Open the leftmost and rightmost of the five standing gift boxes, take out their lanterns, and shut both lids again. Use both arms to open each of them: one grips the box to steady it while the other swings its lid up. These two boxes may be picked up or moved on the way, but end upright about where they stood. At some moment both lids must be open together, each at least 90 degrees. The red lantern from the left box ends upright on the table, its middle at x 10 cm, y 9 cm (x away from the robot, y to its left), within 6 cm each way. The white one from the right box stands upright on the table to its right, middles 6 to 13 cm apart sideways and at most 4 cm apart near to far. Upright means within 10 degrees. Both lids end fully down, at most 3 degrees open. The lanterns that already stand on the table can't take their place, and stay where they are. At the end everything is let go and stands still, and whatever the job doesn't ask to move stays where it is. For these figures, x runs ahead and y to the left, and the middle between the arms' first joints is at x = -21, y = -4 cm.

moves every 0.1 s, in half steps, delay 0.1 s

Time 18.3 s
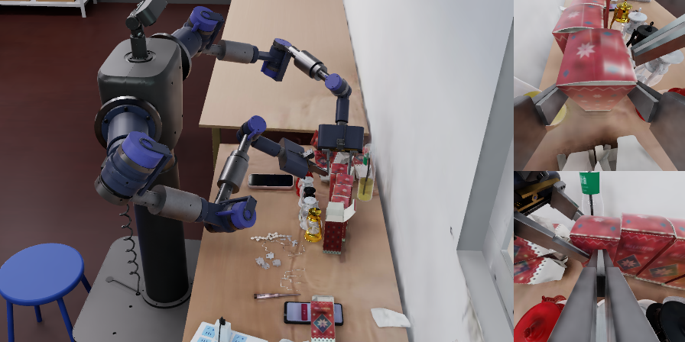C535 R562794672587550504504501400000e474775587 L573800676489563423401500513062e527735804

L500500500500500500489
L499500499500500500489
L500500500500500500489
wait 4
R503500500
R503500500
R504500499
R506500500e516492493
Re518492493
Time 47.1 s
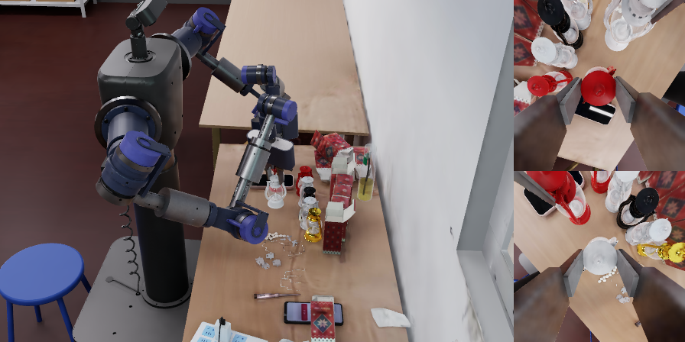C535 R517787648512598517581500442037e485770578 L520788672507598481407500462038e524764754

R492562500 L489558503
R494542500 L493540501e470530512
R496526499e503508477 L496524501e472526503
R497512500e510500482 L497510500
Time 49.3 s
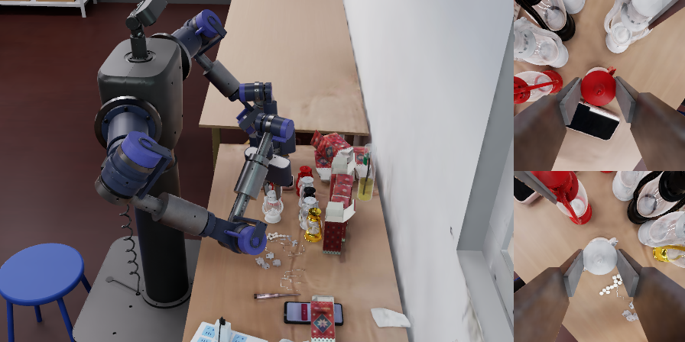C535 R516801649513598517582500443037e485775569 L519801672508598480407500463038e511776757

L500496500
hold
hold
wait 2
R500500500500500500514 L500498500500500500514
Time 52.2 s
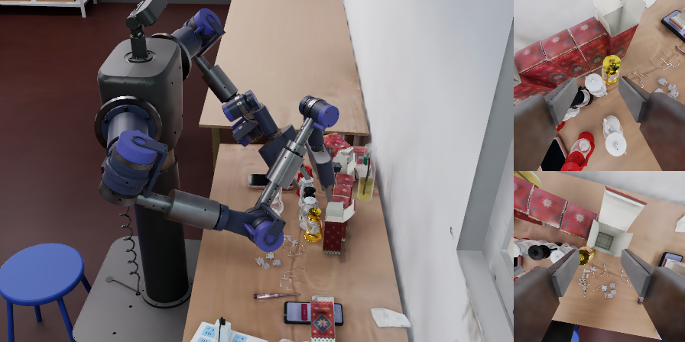C535 R558774613523597503513500401050e502759564 L540782636554580473445509417051e508772725

R596492478501536499500 L526508413483464477500
R588492484501532499500 L528518417482464476500
R559494489499522499500e510470527 L523526429485468479500e482476445
R537494495499512499500e501482527 L519530439487472482500e486472446
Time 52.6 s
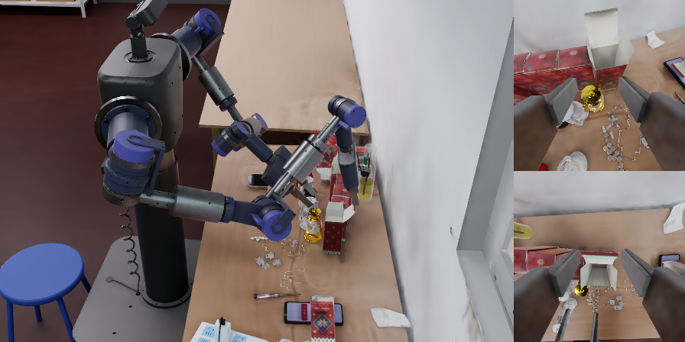C535 R578772607524597497487500401050e507750566 L546785619572566481471504404051e502770712

R516498502 L516522459492482486500
L507514473494490491500
L503506489497494497500
L500502497e510488496
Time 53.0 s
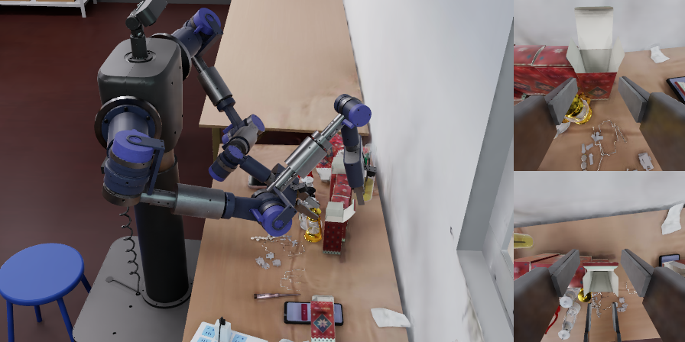C535 R581772608524597496484500401050e507748569 L549789611580559487484500401051e499766704

Le513490499
hold
hold
hold
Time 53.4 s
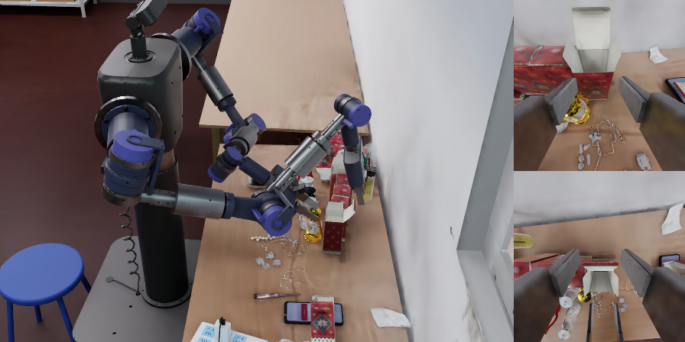C535 R581772608524597496484500401050e507748569 L549789611580559487484500401051e500765704

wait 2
R506508500500500500482 L506504497500500500481
R511516497500500500482 L511508497500500500481
R518530496500502500493 L516518496500500500493
R521538496 L520524495e521486504
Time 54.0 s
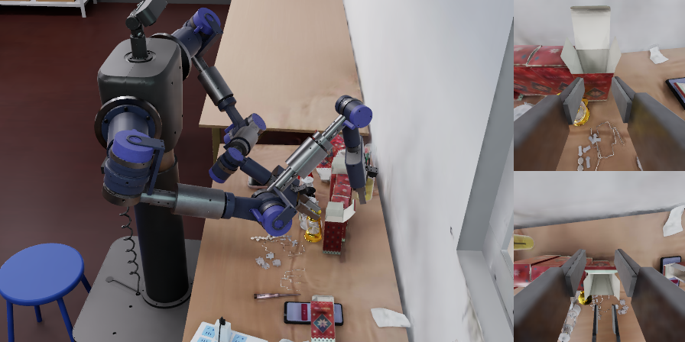C535 R583774608525597496484500401034e507749569 L550790610580559487484500401033e500765704

R511540497 L517522497e525482503
R501540499e480524511 L513516499
R486528503e476528515 L504510499
R470514507
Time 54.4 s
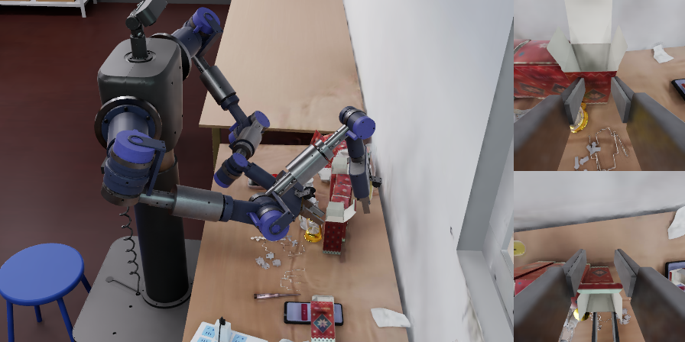C535 R585782606525597496482500402034e505752569 L553794609580559487484500401032e504763704

R459500510 Le517484500
R452492508 Le523480500
R449492508 L504496501
R446494508
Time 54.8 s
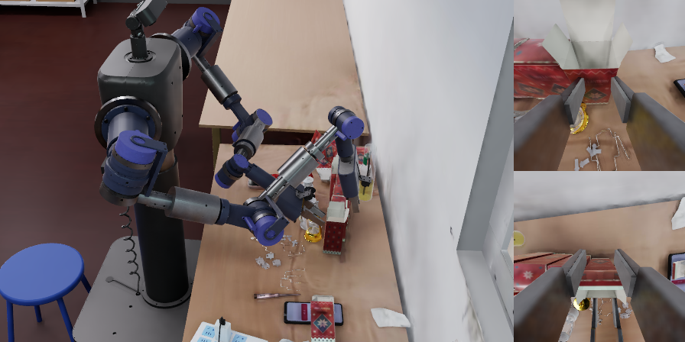C535 R576781608524597496483501401034e501757570 L553795610580559487484500401032e505761704

R448506509
R450518509
R457528508 Le518480499
R463534505 Le521478499
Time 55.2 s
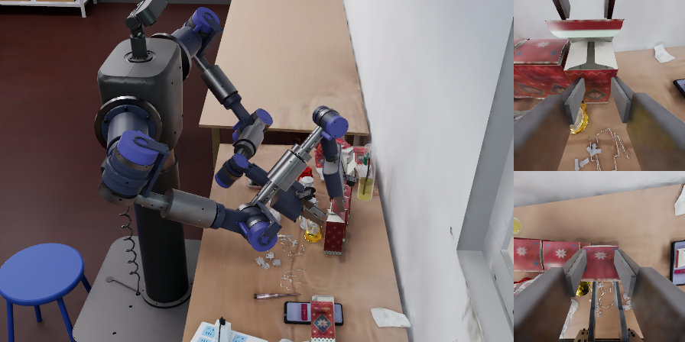C535 R566783610525597496483501401034e496763571 L553795610580559487484500401032e506761704

R477528503
R487522501
R493510501
R497504500
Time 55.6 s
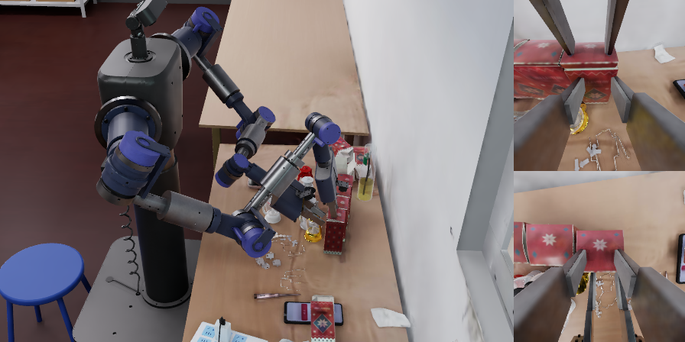C535 R562788610524597496483500401034e492767570 L553794610580559487484500401032e508759704

hold
hold
hold
hold
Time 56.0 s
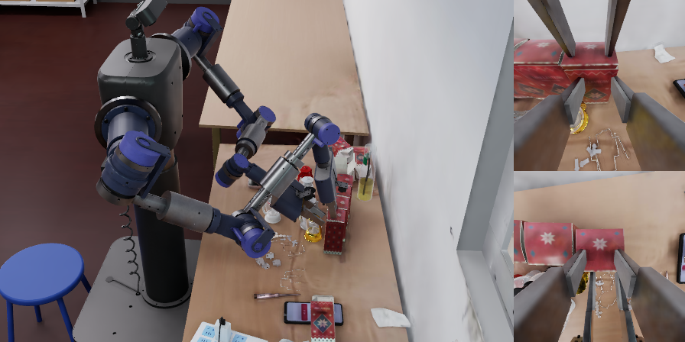C535 R562788610524597496483500401034e492767570 L553795610580559487484500401032e508758704

R500502500
R500504500
R499504501
R500504500
hold
R500504500
R500504500
R500506500
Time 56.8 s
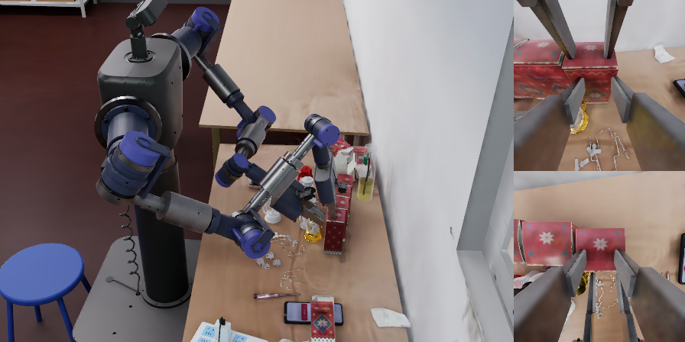C535 R562789611524597496483500401034e492768570 L553795610580559487484500401032e508758704

R500506500
hold
R500502500
R500504500
R500506500
R500500500
R500500500
R500500500
R499498499
R499496499
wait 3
L493494501500500500484
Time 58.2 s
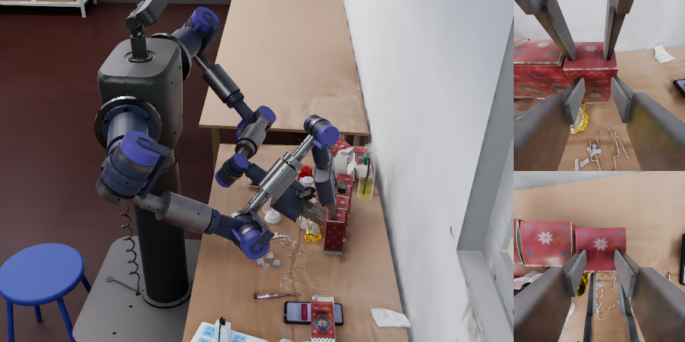C535 R562790611525597496483501401034e491768570 L553795610580559487484500401032e508758704

L489486503500500500484
L487476521499502501494
L486470539500504503500
L492472572503506506500e543502561
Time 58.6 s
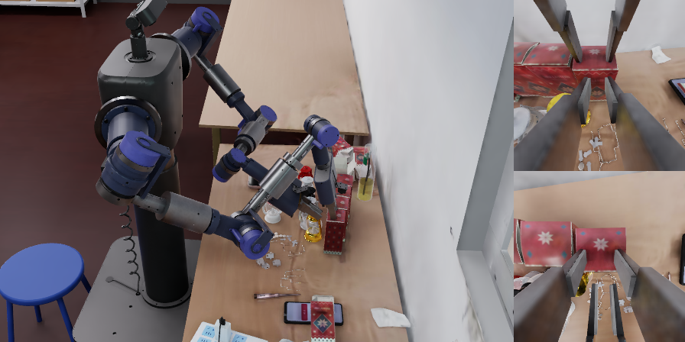C535 R562790611525597496483501401034e491768570 L551790612580559486483499401017e510758707

L496474596503508509500e552508587
R500496500 L507478616501510510500
R500490500 L513482622501510513500
R500476503 L524482622503506517500
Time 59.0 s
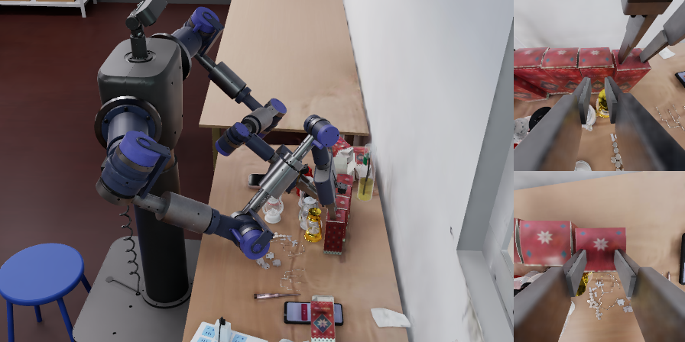C535 R561790610524597496483500401034e491768570 L550785633574564481477499403016e519760724

R501466504500500497500 L536476616504502521500
R503464520499496487500 L550470611507498527500e515504575
R503470534499494479500 L561466605507494530500e512500555
R499482557497492469500 L567468591505490534500
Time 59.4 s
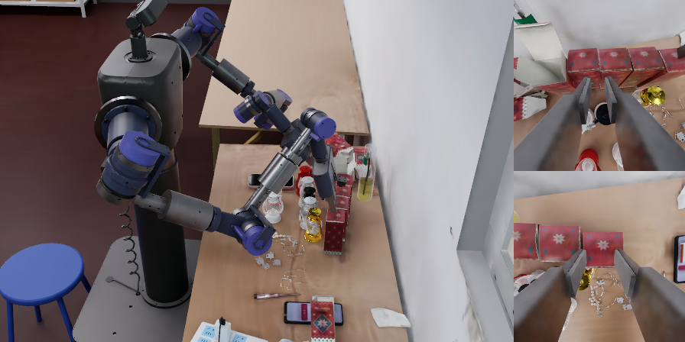C535 R562783613530595496484501401034e492767572 L558780657562577483475499403016e526760743

R498490572496488459500 L573468580507490535500
R494498582496486453500e462540493 L586470547505492534500
R494500582495486452500e466538486 L597476519507492533500
R494504588495486458500 L595484494507492530500e532436449
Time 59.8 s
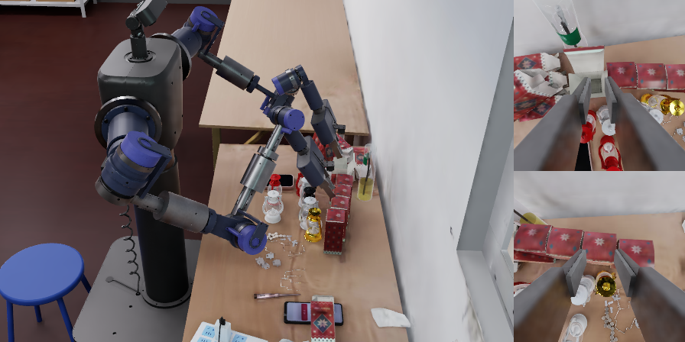C535 R561781628558582497493502400034e486773573 L575775671541591492482499402016e532753747

R495506595498488463500 L589488477504492527500e525434437
R495512606499488473500 L561492477501496518500
R495514612499488482500e501484535 L538492485501498510500
R498516617500488489500e508472545 L516498493
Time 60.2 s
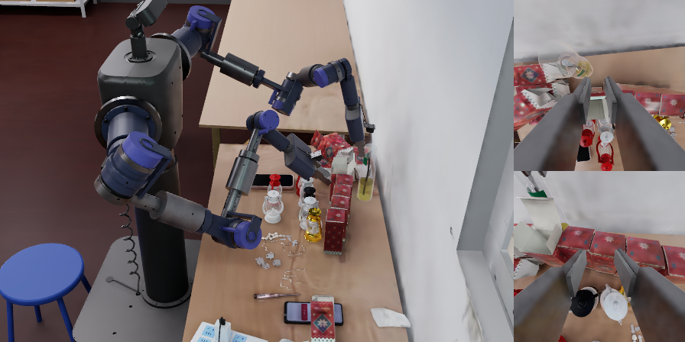C535 R561783649576565501501501400034e480776577 L591773668525597496486499401016e537741738

R500516620500490492500 L504498499
R498514609500492492500
R496510599500492492500
R498508566500494494500e504476533
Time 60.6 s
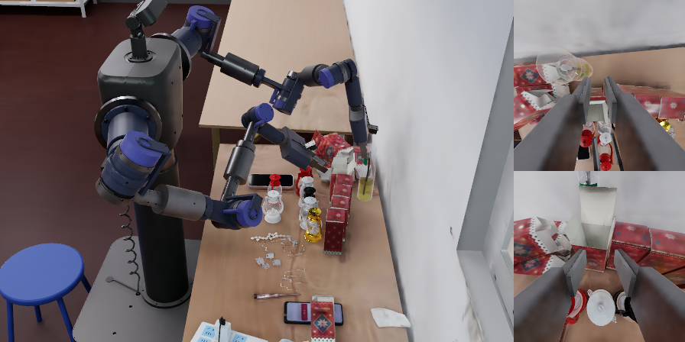C535 R560787672579561507508501400034e480771587 L592773668524597496487499401016e537739736

R497504542e508482517
R501500518
R500498506
hold
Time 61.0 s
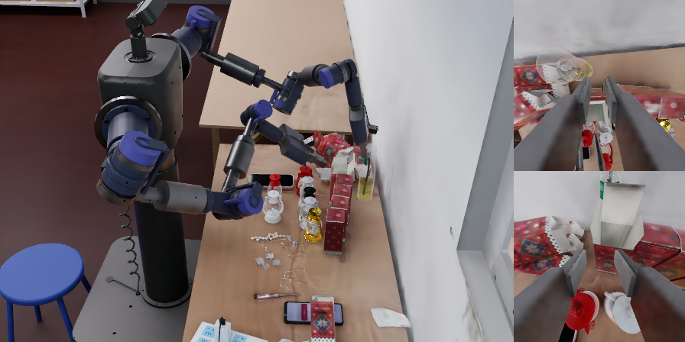C535 R560788679580559508510500400034e480767592 L592773668524597496487499401016e537739736

hold
hold
R504506501500498500500 L506508497500500500492
R506510503 L511518497500500500492
R510516504501496499500 L514528497
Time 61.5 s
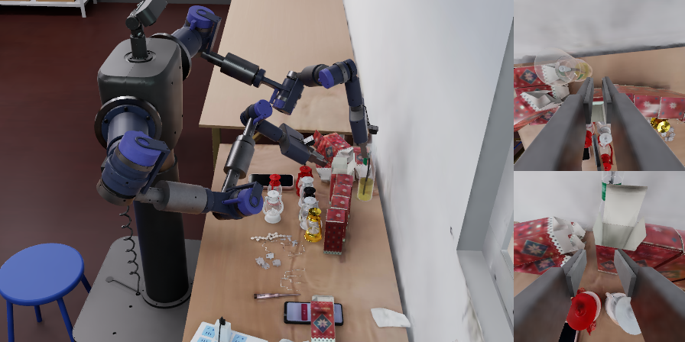C535 R560788680580559509511501401034e480767591 L593773667524597496486499401009e537739736

R513520504 L517536497
R513524502 L509540497
R511524503 L499538499
R508520500 L483524503
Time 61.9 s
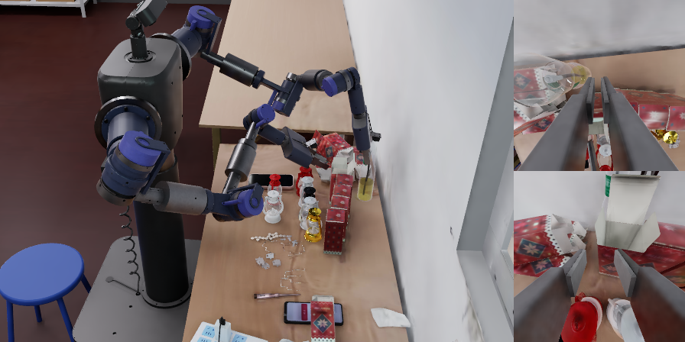C535 R563791681581558511512501401034e480768590 L595780666524597496486499401007e536742737

R506514500e509498492 L470510507
R503506500e510498493 L460500511
L455494514
L453494515
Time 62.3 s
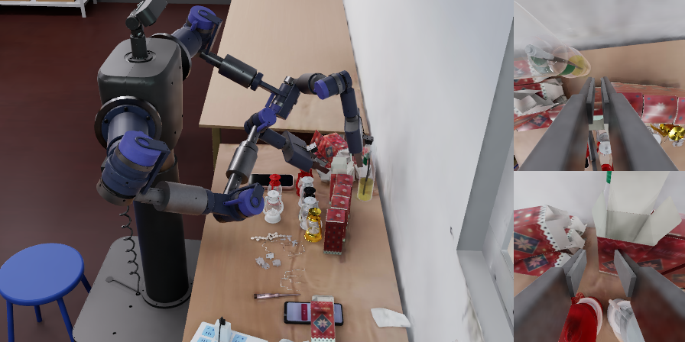C535 R563795681580559511513501401034e481768590 L588782667524597496486499401007e534746739

L452498517
L455508519
L456518521e479538513
L463528517e476540510
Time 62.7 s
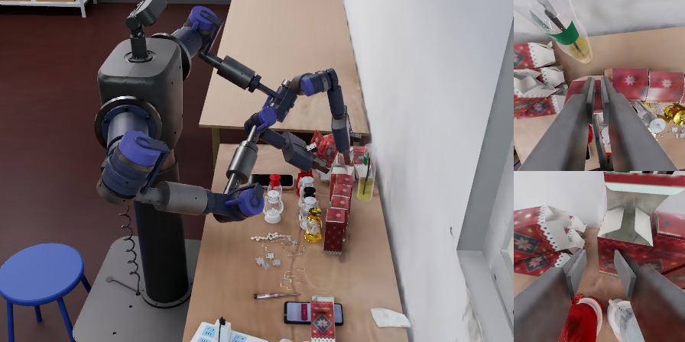C535 R563795681580559511513501401034e481768590 L579783671524597496486499401007e532751742

L469534514
L480528508
L489520503
L496510501
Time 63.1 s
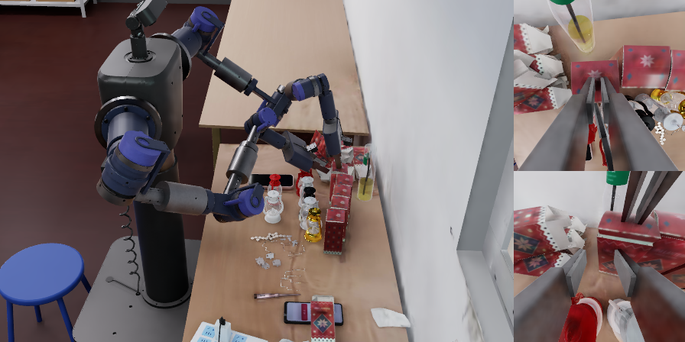C535 R563795681580559511513501401034e481768590 L573788673523597496486499401007e528758745

hold
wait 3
L500502500
L500504500
L500504500
